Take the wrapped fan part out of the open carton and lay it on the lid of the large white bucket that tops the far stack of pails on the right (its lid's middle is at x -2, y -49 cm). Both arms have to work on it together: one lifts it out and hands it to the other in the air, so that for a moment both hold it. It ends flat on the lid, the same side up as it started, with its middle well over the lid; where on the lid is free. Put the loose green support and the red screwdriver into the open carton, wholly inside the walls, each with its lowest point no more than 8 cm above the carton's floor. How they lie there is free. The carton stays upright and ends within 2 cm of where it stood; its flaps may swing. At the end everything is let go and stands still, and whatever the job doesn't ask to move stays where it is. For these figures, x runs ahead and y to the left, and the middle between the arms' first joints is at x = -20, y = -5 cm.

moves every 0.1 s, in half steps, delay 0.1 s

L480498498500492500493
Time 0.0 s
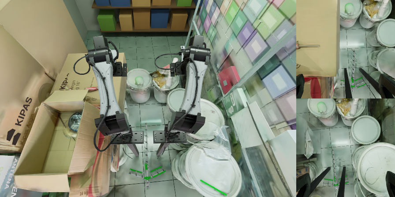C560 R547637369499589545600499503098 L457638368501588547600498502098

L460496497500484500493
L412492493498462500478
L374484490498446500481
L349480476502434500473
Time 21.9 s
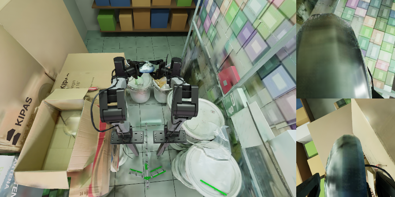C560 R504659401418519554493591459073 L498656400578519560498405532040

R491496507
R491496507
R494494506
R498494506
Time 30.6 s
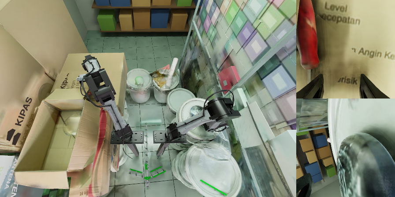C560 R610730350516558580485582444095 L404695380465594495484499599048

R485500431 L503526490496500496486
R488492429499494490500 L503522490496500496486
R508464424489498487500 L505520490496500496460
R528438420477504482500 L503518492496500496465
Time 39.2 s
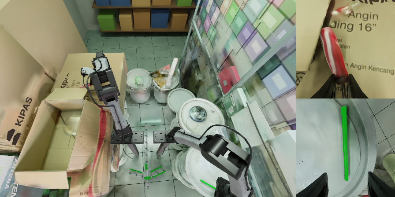C560 R604725229508600497454501411052 L401683382430570489486501599018

L500498494
L500500494
L500502496
L500504498
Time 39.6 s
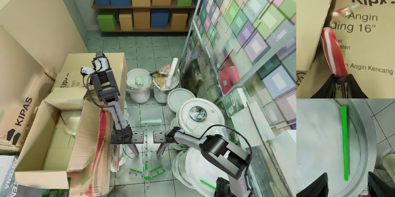C560 R604725229508600497454501411052 L402682382429570490486501599018

L500504498
L500504498
hold
hold
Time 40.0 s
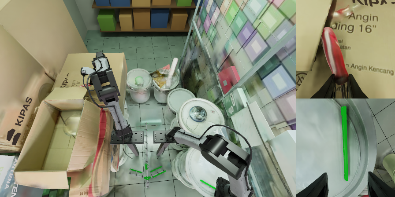C560 R604725229508600497454501411052 L402682382429570489486501599018

R502520500502498502494 L501502508
R504542498502498504495 L503502516
R504566496503498508493 L505498537
R504578496505498510495 L505494563
R506574494503498510493 L497464558504496500490
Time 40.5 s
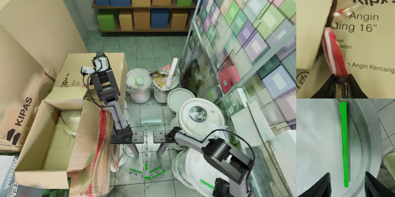C560 R604733229505600500454502411044 L402681383430570488486503599018

R509564493501498508500 L489440537502492498490
R510546495 L472406500508484501490
R512532495498498504500 L458386479514478505490
R510520497 L441396441516470505490
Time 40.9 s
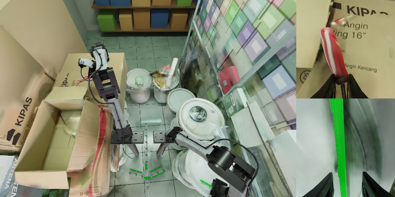C560 R604744228500600502454502411039 L402665385430570486483503599018

R508512499 L424404416519460508490
R504508500 L418422393519454508490
R506506500 L417426381523452512490
R506506500500498500462 L422438369521450514490
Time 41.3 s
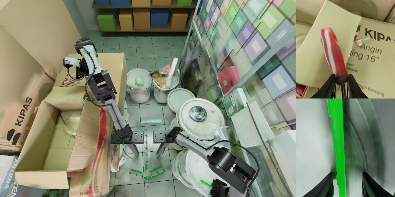C560 R604745227499600502454502411039 L391655371433570475465500594018

R506506500500498500462 L429450358517448511490
R504504500498498500487 L438470351511448507490
R502504504500500500492 L446484347508448505490
R502504504500500500492 L458500344506448502490
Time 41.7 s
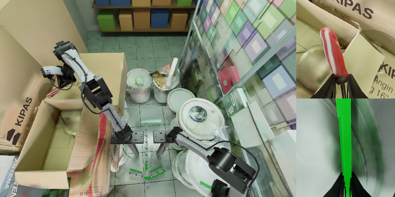C560 R605745227500600502455501411009 L379646347438568462440491580018

R502504504500500500492 L466508343504448500490
R500490504 L474526343502448498490
R500476504 L480540346500448498490
R500448504 L485572360500452496490
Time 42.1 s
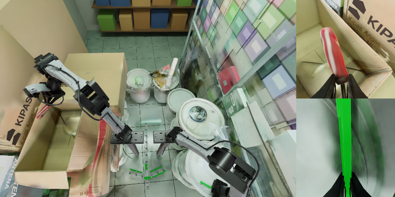C560 R605746227499600501455501411009 L374648319452569445420491559018

R502420500 L490592373500456494490
R506400494 L501616392499462490490
R518390481491500491492 L509628406499468488490
R522412478489500489492 L518634427499474486490
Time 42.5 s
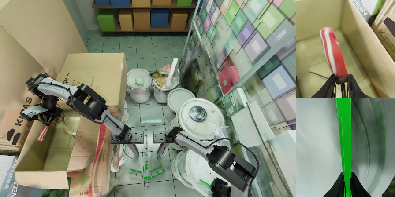C560 R603740230495600505455503411009 L372664298468569435408494539018

R520436480491500491492 L525636442499480486490
R515456487494500494492 L519640461499486488490
R513462489494500494492 L516648475501490488490
R513462487493500493492 L509644485501492488490
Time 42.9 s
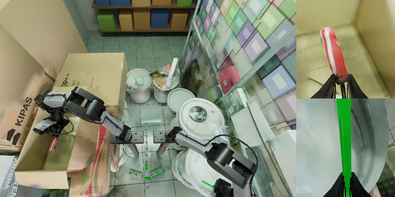C560 R604735229496600504455502411009 L375684290475569432405496530018

R513462487494500494492 L511640489499494486490
R511466487494500494492 L511616491501494488490
R511476489494500494492 L511594491501496490490
R504488494 L511568491501496490490
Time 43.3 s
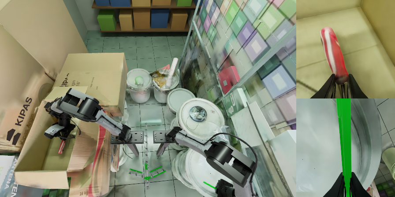C560 R605731227499600502455501411009 L375701289477569431404498530018

L509554491501496490490
R496502502 L509544491501496490490
L509538493501496492490
R498502502 L509534491501496492490
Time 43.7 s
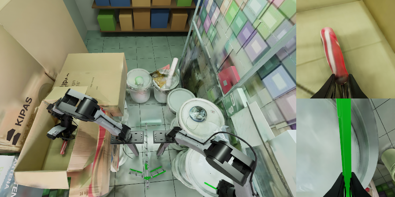C560 R606730227499600501455501411009 L375705289478569431404498530018

R496502502 L509534493501496492490
R496502502 L507534493501496492490
R496502502 L507532493501496492490
R496502502 L507526493502496494490
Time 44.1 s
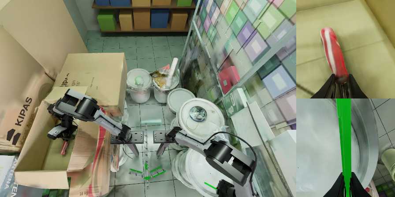C560 R606730227499600501455501411009 L376707289479569431404501529018

R498502502 L504514496
R498502502 L502510500
R498502502 L502510500
L502508500
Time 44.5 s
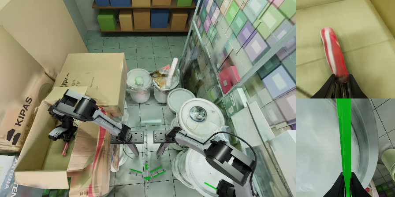C560 R606730227499600501455501411009 L376708288480569430404501528018

R498502502 L504508502
R498502502 L504508502
R498502502 L502508502
L504508502
L504508502
L504508502
L502506502
L502506500
L502506500
L502506500
L502506500
L502506500
L502506500
L502504500
L502504500
L502504500
R506482504 L502504500500500498532
R511462509 L502504500500500498532
R534420525498494498492 L502498500500500498522
R561382535493490493492 L492476501496502506500
R588364555487482485492 L492458501496502506500
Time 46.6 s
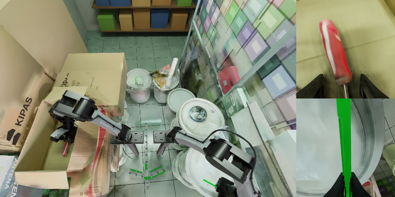C560 R604724232495600505457503410009 L378711288483572432404503527048

R601364570485478481492 L492438501496502506500
R593384598487476483492 L488384501498502506500
R589402613489474483492 L475332506499504512500
R578418629493472483492 L457300517517512519500
